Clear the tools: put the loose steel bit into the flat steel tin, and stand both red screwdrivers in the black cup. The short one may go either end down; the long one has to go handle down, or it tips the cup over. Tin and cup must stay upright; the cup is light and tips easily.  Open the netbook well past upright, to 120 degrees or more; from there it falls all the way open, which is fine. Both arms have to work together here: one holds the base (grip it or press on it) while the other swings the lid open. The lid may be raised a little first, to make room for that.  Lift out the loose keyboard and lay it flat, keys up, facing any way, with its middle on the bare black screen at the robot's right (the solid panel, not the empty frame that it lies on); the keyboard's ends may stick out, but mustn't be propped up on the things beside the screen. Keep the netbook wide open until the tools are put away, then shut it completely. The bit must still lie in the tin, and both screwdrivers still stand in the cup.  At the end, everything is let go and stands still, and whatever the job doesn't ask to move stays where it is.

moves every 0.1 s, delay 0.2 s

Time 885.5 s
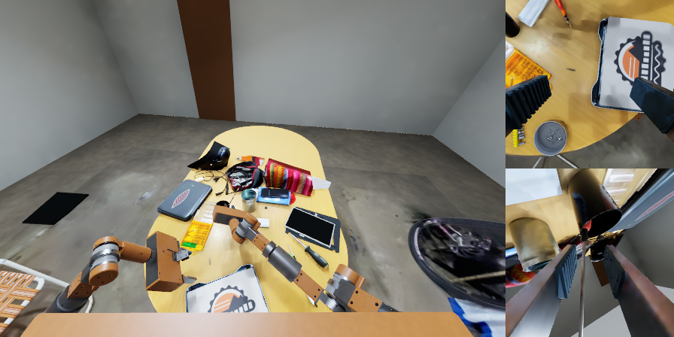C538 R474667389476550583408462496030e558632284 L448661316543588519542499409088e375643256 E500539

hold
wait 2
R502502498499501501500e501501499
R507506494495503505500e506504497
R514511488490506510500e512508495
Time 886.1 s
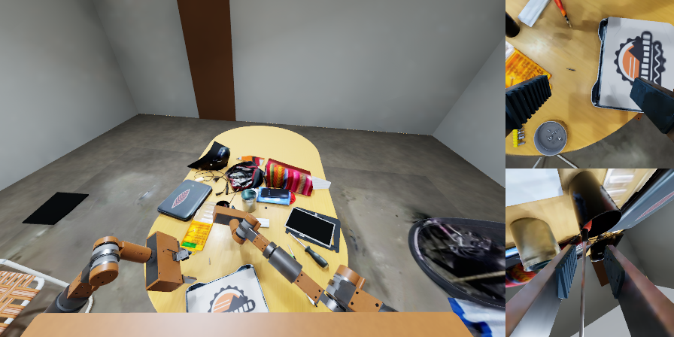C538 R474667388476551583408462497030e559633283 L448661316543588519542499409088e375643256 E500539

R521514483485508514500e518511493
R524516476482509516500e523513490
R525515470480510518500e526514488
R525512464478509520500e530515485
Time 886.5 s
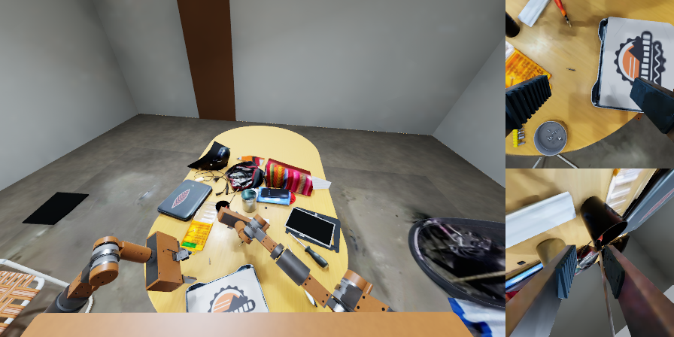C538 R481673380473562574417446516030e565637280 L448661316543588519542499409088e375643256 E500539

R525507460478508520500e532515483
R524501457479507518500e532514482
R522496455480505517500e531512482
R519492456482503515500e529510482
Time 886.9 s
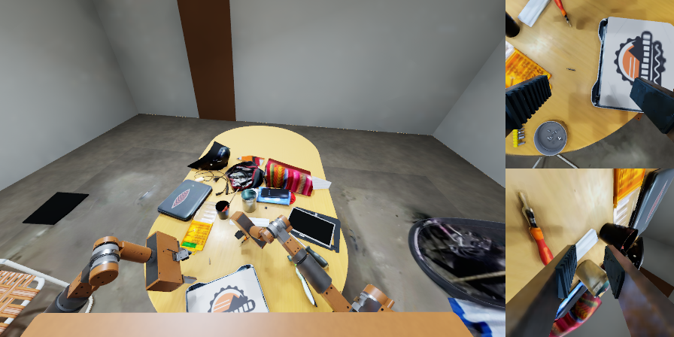C538 R490676363461574554439435545030e577643274 L448661316543588519542499409088e375643256 E500539

R518490460485502513500e526508483
R515488465488501510500e522506486
R512491474491500507500e517504490
R506494485495500504500e510502494
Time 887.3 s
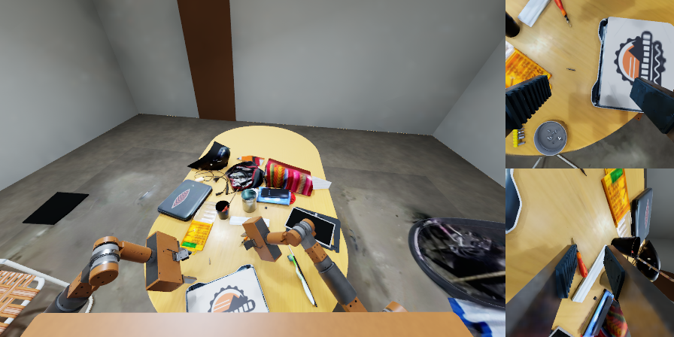C538 R497671345447576538453437562030e587646268 L448661316543588519542499409088e375643256 E500539

R503499495e504501497
R501500499
hold
hold
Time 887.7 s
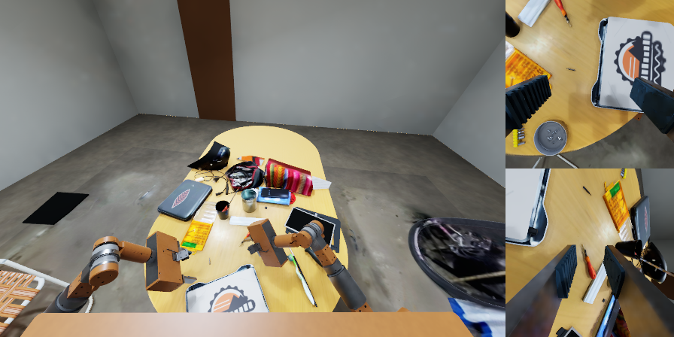C538 R499670341444576534456438565030e591647266 L448661316543588519542499409088e375643256 E500539

hold
R500503497499500501500e502501497
R501509488495499503500e506502492
R504517476490499506500e512504485
R507523467486499508500e517505478
R510527459482500510500e520506472
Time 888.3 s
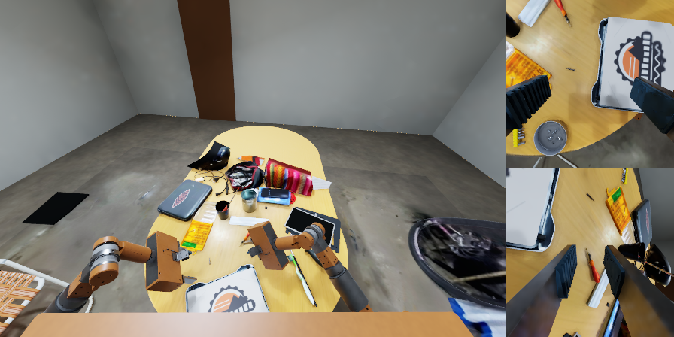C538 R499673336440575528458441569030e594648262 L448661316543588519542499409088e375643256 E500539

R512526454480502512500e524505466
R515523452478503514500e526504462
R519518453477505515500e528501460
R523513457478507515500e529499459
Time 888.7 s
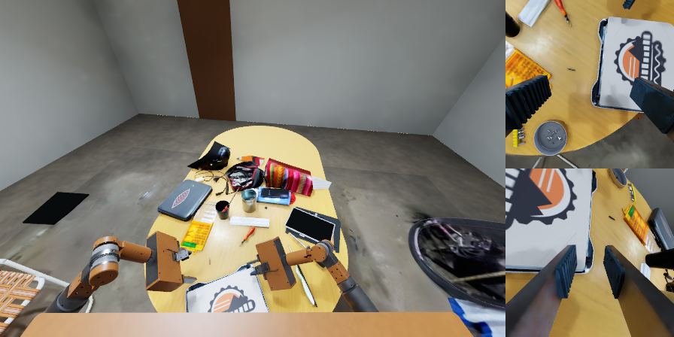C538 R503682317426567507469457585030e603650249 L448661316543588519542499409088e375643256 E500539

R526510461479508515500e529496459
R528507468480510514500e527494461
R529504475481511513500e525492465
R528502481484510511500e522491469
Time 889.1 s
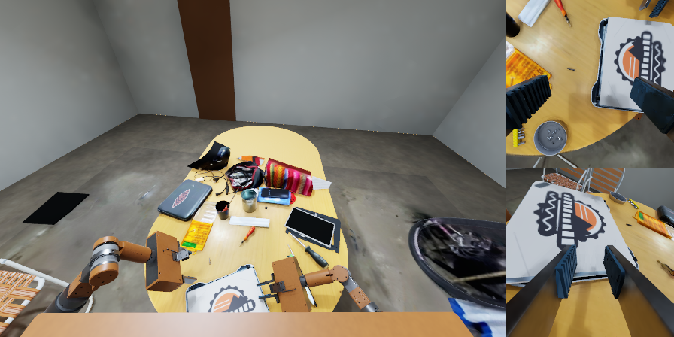C538 R511685302414551499485477596030e612649235 L448661316543588519542499409088e375643256 E500539

R525502487487509508500e517492475
R520501491491507506500e513493481
R512501495495504503500e508496489
R505501498e503498496
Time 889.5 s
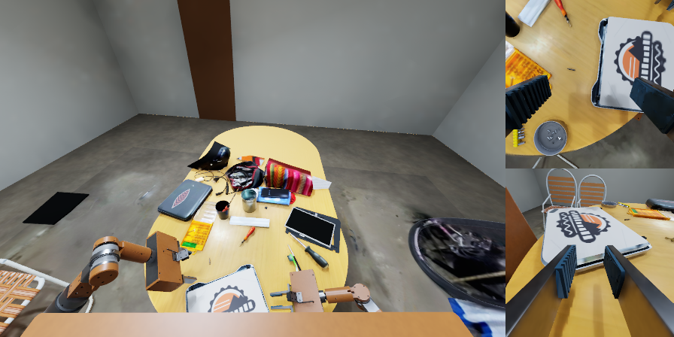C538 R522685295407536503502499600030e621646223 L448661316543588519542499409088e375643256 E500539

hold
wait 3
L500502503499498500500e502501501
L499508510497492501500e509503503
L499515520494484502500e519506506
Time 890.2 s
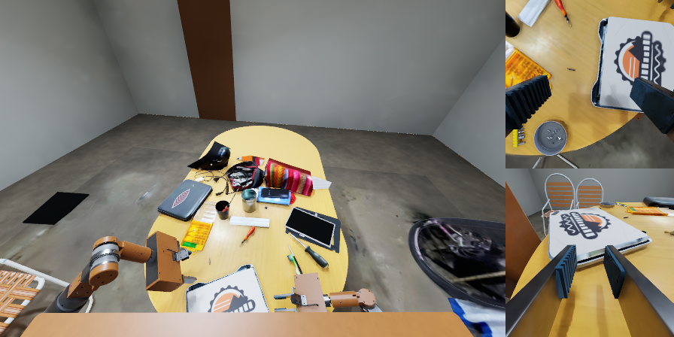C538 R524685294407535503504501600030e622645221 L448661317543588519543499410088e376643256 E500539

L499521526492477502500e529508509
L500525530490472503500e537509510
L501528529488468503500e543508513
L504527527487465504500e548506515
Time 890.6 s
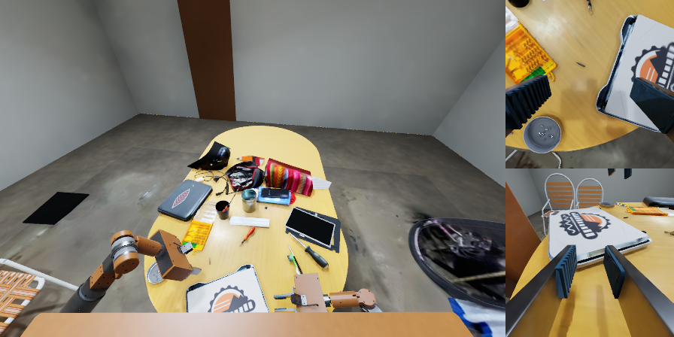C538 R524685294407535503504501600030e622645221 L447671327532592520570491429088e386645259 E500539

L506527522486465504500e551504516
L510524517487466504500e551501515
L512521511488467505500e550498514
L514517506489470506500e547495513
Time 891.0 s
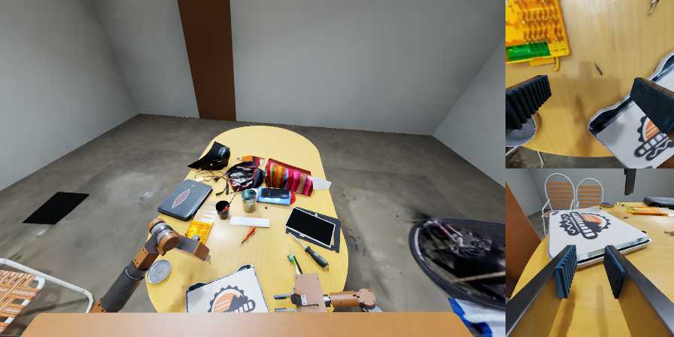C538 R524685294407535503504501600030e622645221 L448682336516598514596488477088e406647265 E500539

L514513502490475506500e542493512
L514508500492480505500e535493510
L512505499494485504500e526494508
L508503500497492502500e515496505
